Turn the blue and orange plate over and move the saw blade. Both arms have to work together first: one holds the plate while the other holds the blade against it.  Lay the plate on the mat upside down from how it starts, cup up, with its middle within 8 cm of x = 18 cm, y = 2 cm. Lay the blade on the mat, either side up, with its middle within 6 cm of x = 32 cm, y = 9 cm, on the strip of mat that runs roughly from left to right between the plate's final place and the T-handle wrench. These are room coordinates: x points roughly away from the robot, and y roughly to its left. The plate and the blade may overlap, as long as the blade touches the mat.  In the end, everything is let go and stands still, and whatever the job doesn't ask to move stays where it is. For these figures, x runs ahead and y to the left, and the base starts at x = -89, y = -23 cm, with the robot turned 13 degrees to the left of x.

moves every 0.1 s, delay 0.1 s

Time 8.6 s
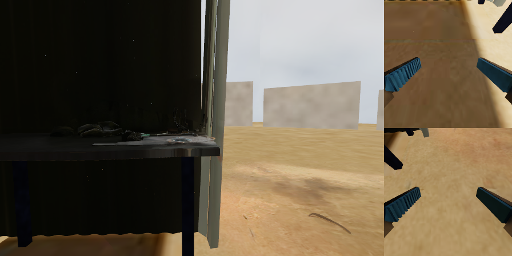C504 R603693382500569572600504497091e608650258 L394701368498566575600500502092e390653240 E500504

R501482501e501482500 L498481501e499482501
R501481500e501482500 L498481501e499482501
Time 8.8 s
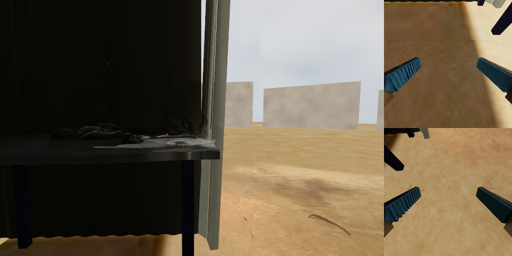C504 R603693382500569572600504497091e608650258 L394701369498566575600500502092e390653240 E500504

R500482500e500483500 L498481502e499482501
R500482500e500483500 L498481502e499482501
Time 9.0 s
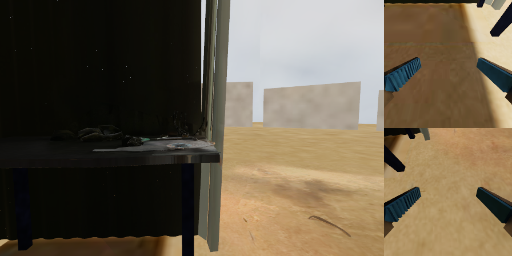C504 R603693382500569572600504497091e608650258 L394701369498566575600500502092e390653240 E500504

R500482500e501482500 L498481501e499482501
R500482500e501482500 L498482501e500482500
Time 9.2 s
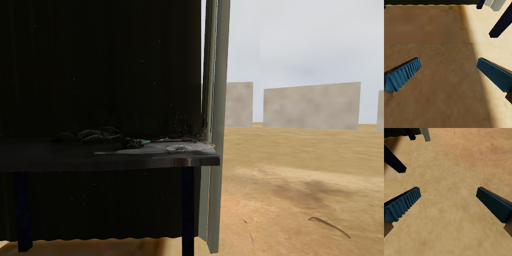C504 R603693382500569572600504497091e608650258 L394701369498566575600500502092e390653240 E500504

R501482501e500482500 L498482502e500482501
R501482501e500482500 L499481502e499482501
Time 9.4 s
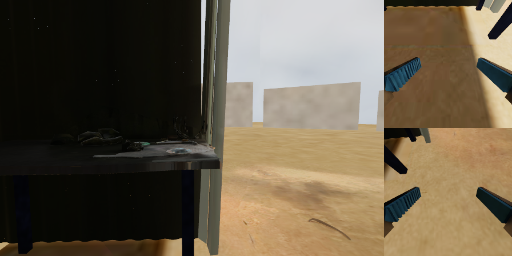C504 R603693382500569572600504497091e608650258 L394701369498566575600500502092e390653240 E500504

R500482500e501482500 L498481501e499482501
R500482500e501483500 L498482501e499482500
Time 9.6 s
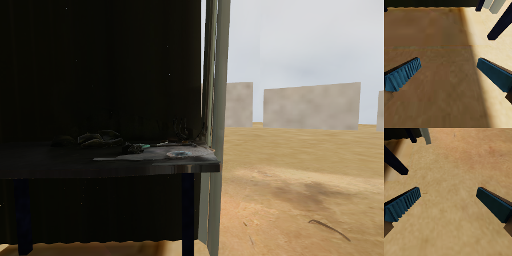C504 R603693382500569572600504497091e608650258 L394701369498566575600501502092e390653240 E500504

R500481500e500483500 L498482501e499482501
R500481501e500482500 L498481501e499482501
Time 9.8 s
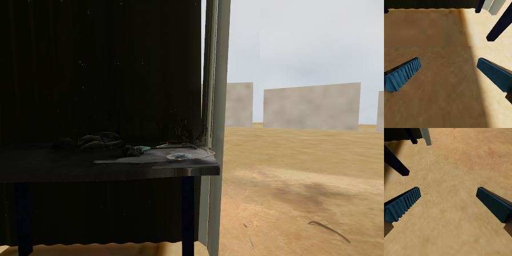C504 R603693382500569572600504497091e608650258 L394701369498566575600500502092e390653240 E500504

R501482501e501482500 L498481501e499482501
R501482500e501482500 L498481502e499482501
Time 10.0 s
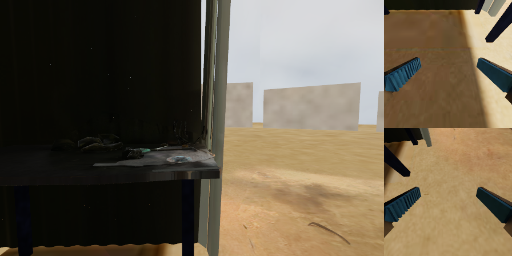C504 R603693382500569572600504497091e608650258 L394701369498566575600500502092e390653240 E500504

R500482500e500482500 L499481502e499482501
R500481500e500482500 L499482501e500482500
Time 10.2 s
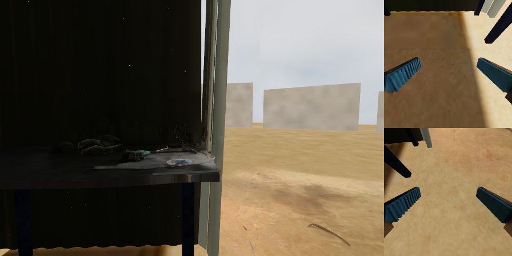C504 R603693382500569572600504497091e608650258 L394701369498566575600500502092e390653240 E500504

R500481500e501482500 L499482501e500482500
R501482501e501482500 L499482501e499482500
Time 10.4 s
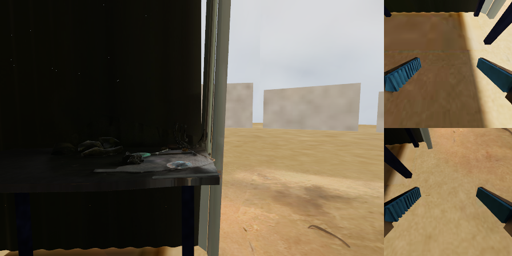C504 R603693382500569572600504497091e608650258 L394701369498566575600500502092e390653240 E500504

R501482501e500483500 L499482501e499483500
R500482500e500483500 L499482500e500483500
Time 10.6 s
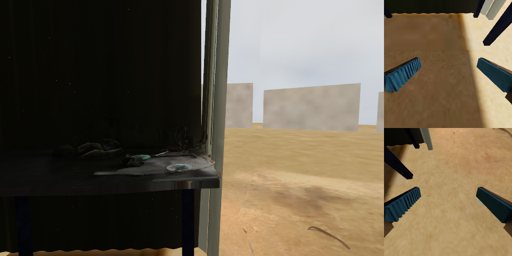C504 R603693382500569572600504497091e608650258 L394701369498566575600500502092e390653240 E500504

R500482500e500482500 L499482500e500482500
R501482500e501482500 L499481501e499482501
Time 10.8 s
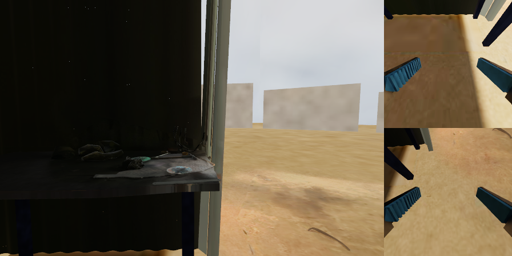C504 R603693382500569572600504497091e608650258 L394701369498566575600500502092e390653240 E500504

R500482500e501482500 L499481501e499482501
R500481501e500482500 L498482501e500482500
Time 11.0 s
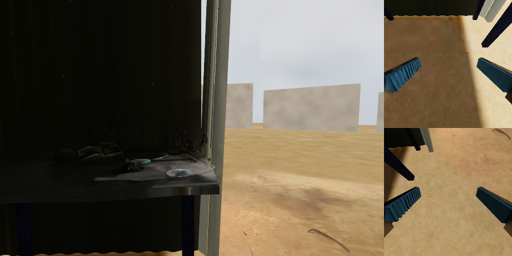C504 R603693382500569572600504497091e608650258 L394701369498566575600500502092e390653240 E500504

R501481501e500482500 L499482501e500482501
R501482500e501482500 L500482501e499482501
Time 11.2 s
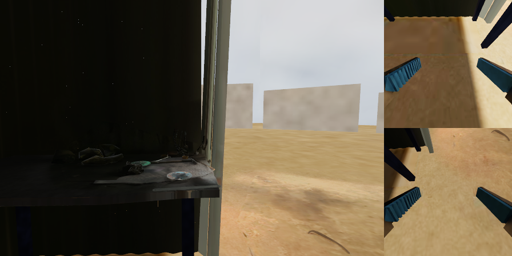C504 R603693382500569572600504497091e608650258 L394701369498566575600501502092e390653240 E500504

R500482500e501482500 L499482501e499482500
R500482500e501482500 L499482501e500482500
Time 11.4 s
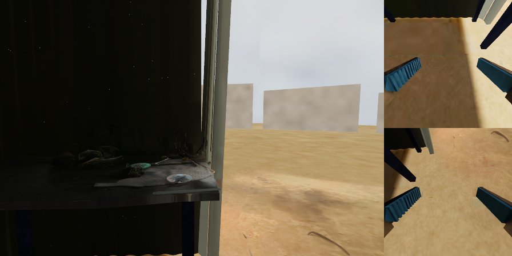C504 R603693382500569572600504497091e608650258 L394701369498566575600500502092e390653240 E500504

R500482501e500483500 L499481501e500483500
R501482501e500483500 L499481501e499482500
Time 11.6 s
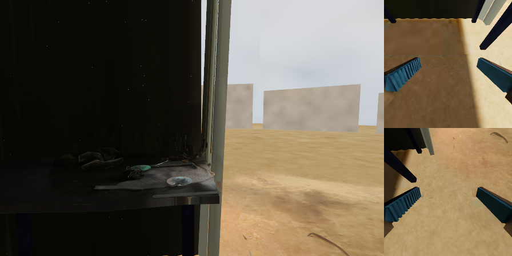C504 R603693382500569572600504497091e608650258 L394701368498566575600500502092e390653240 E500504

R501481500e501482500 L499482501e499482500
R500481500e501482500 L499482500e500482500
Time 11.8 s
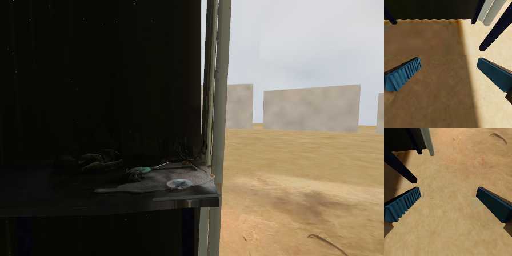C504 R603693382500569572600504497091e608650258 L394701369498566575600500502092e390653240 E500504

R500482500e500482500 L499482500e500482500
R500482500e500482500 L499482501e499482501
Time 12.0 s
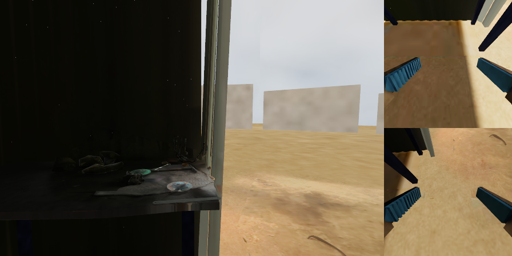C504 R603693382500569572600504497091e608650258 L394701369498566575600500502092e390653240 E500504

R500482501e501482500 L499482501e499482501
R500482501e501482500 L499481501e500482501
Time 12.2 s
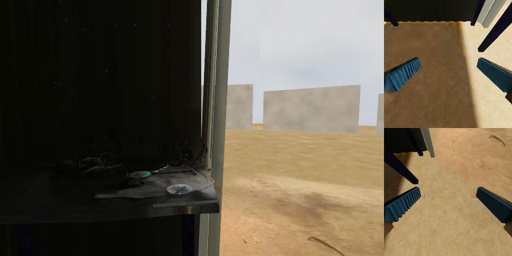C504 R603693382500569572600504497091e608650258 L394701369498566575600500502092e390653240 E500504

R501482500e500483500 L499481501e500482501
R501482500e500483500 L499482501e499483501
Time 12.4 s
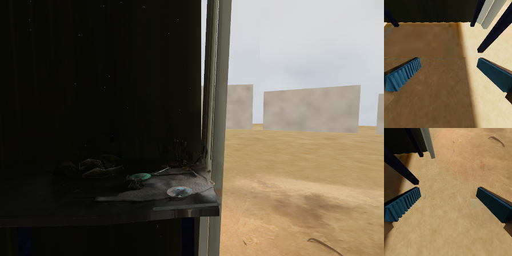C504 R603693382500569572600504497091e608650258 L394701369498566575600500502092e390653240 E500504

R500481500e500482500 L499482501e499482500
R500481501e501482500 L498482501e500482500
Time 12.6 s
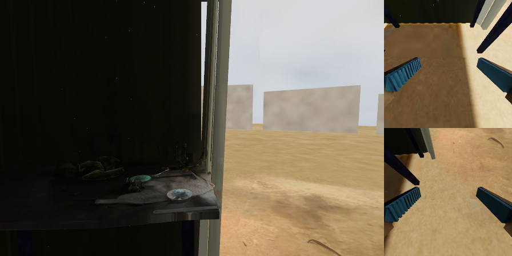C504 R603693382500569572600504497091e608650258 L394701369498566575600500502092e390653240 E500504

R500482501e501482500 L499482501e500482500
R500482500e500483500 L499482501e499482500
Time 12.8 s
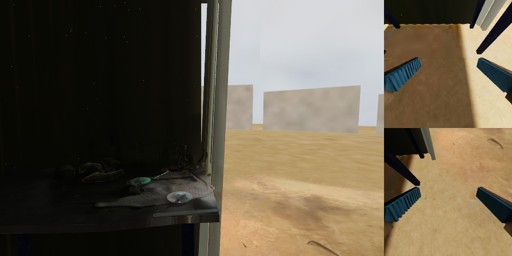C504 R603693382500569572600504497091e608650258 L394701369498566575600500502092e390653240 E500504

R501482500e500482500 L499481501e499482500
R501482500e501482500 L499481500e500482500
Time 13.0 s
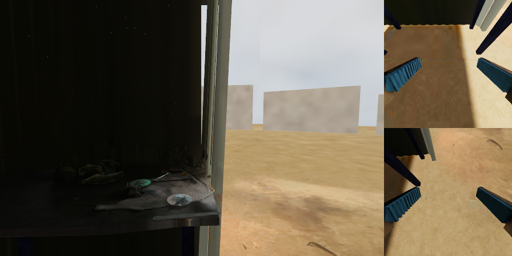C504 R603693382500569572600504497091e608650258 L394701369498566575600501502092e390653240 E500504

R500482500e501482500 L499482501e500482500
R500482501e500482500 L499482501e499482501
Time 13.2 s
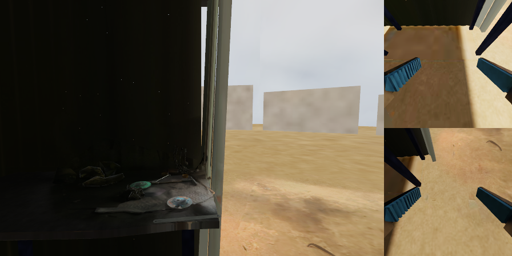C504 R603693382500569572600504497091e608650258 L394701369498566575600501502092e390653240 E500504

R500481501e500482500 L499481501e499482500
R500481500e501483500 L499482501e500483500
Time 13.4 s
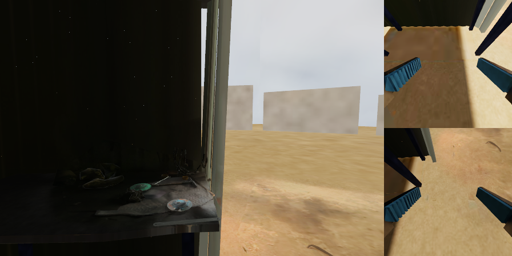C504 R603693382500569572600504497091e608650258 L394701369498566575600501502092e390653240 E500504

R500488500e501489500 L499488501e500489500
R501495500e500495500 L499495501e499495500
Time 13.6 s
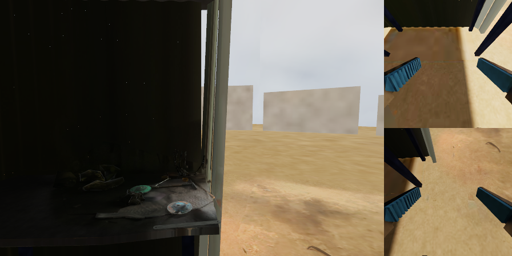C504 R603693382500569572600504497091e608650258 L394701369498566575600501502092e390653240 E500504

Re500498500 Le499498500
Re500498500 Le500498500
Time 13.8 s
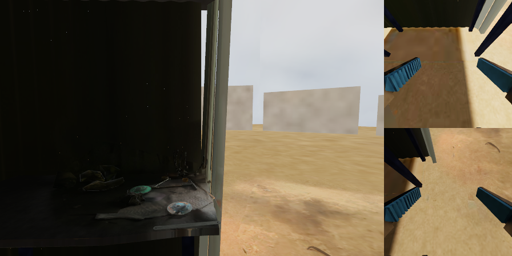C504 R603693382500569572600504497091e608649258 L394701369498566575600501502092e390652240 E500504

Re500498500 Le500498500
Re500498500 Le500498500
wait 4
R500493500e500493500 L499492500e500492500
R500486500e500486500 L499485500e500486500
R500482500e500482500 L500482500e500482500
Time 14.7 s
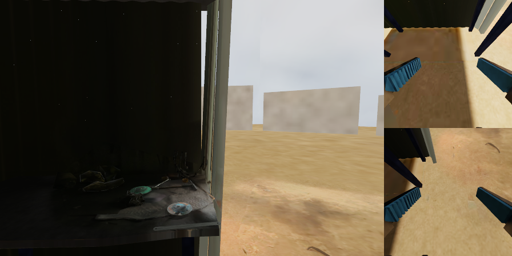C504 R603692382500569572600504497091e608650258 L394701369498566575600501502092e390653241 E500504

R500482500e500482500 L500482500e499482500
R500482500e500482500 L500482500e500482500
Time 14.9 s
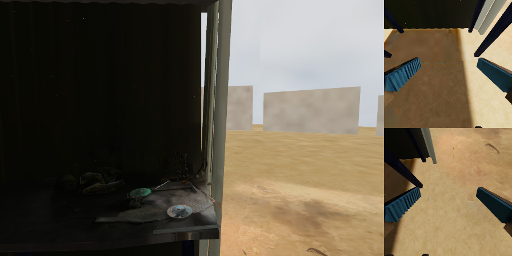C504 R603692382500569572600504497091e608650258 L394701369498566575600501502092e390653241 E500504

R500483500e500482500 L500483500e500482500
R500482500e500482500 L500482500e500482500
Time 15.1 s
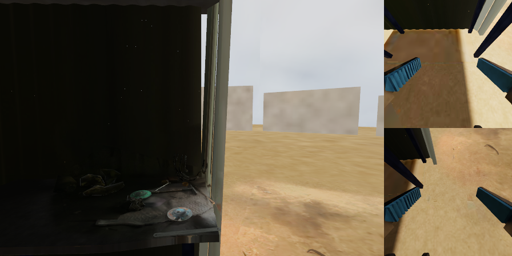C504 R603692382500569572600504497091e608650258 L394701369498566575600501502092e390653241 E500504

R500482500e500483500 L500482500e500483500
R500482500e500482500 L500482500e500482500
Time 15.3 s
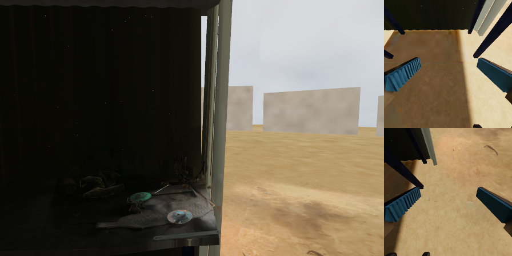C504 R603692382500569572600504497091e608650258 L394701369498566575600501502092e390653241 E500504

R500482500e500482500 L499482500e500482500
R500482500e500482500 L500482500e500482500
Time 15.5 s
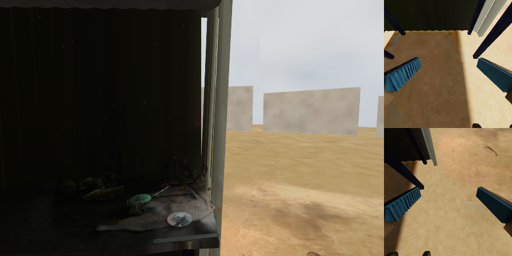C504 R603692383500569572600504497091e608650258 L394701369498566575600501502092e390653241 E500504

R500483500e500483500 L500483500e500483500
R500482500e500482500 L500483500e500482500
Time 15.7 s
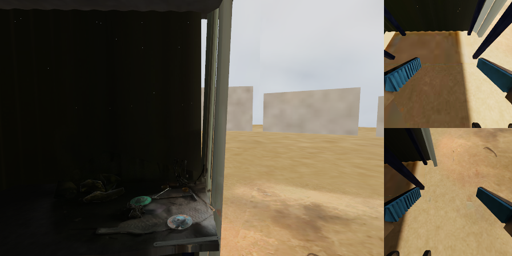C504 R603692383500569572600504497091e608650258 L394701369498566575600501502092e390653241 E500504

R500482500e500482500 L500482500e500482500
R500482500e500482500 L499482500e500482500
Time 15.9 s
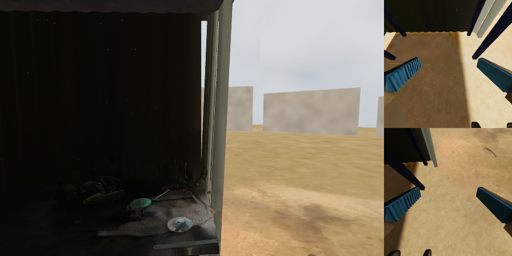C504 R603692383500569572600504497091e608650258 L394701369498566575600501502092e390653241 E500504

R500482500e500482500 L499483500e500482500
R500487500e500486500 L500486500e500486500
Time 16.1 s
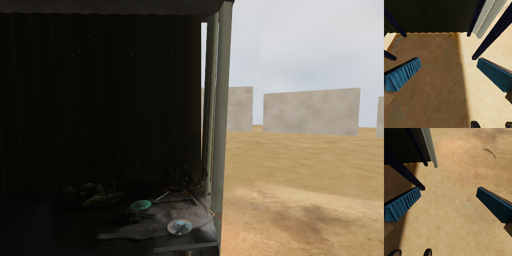C504 R603692382500569572600504497091e608650258 L394701369498566575600501502092e390653241 E500504

R500494500e500494500 L500493500e499494500
Re500497500 Le500497500
